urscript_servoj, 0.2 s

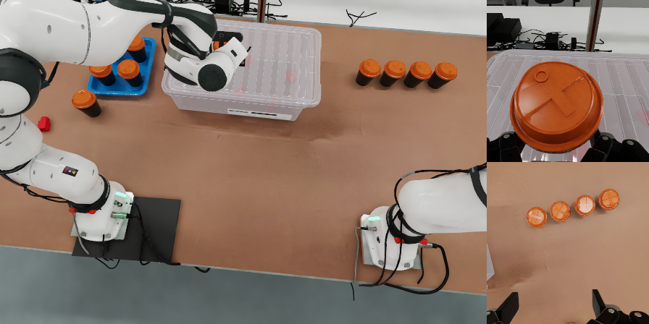R joints -5 1 -3 -82 1 80 1, 529 -591 527, -4 0 -100, -15 -99 1, 89. L joints -12 6 -39 -127 81 139 -112, 501 115 273, 78 1 -62, 1 -100 0, 72. Camera -202 -2 1038, 37 2 -93, 9 -100 1
servoj([-0.0813, 0.0090, -0.0533, -1.4268, 0.0099, 1.4002, 0.0244]) # right
rq_move(2) # right
servoj([-0.2042, 0.1107, -0.6737, -2.2123, 1.4174, 2.4277, -1.9477]) # left
rq_move(49) # left

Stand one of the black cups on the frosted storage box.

servoj([-0.2618, 0.3759, -0.6662, -1.9501, 1.5855, 2.4693, -1.8328]) # left
rq_move(162) # left
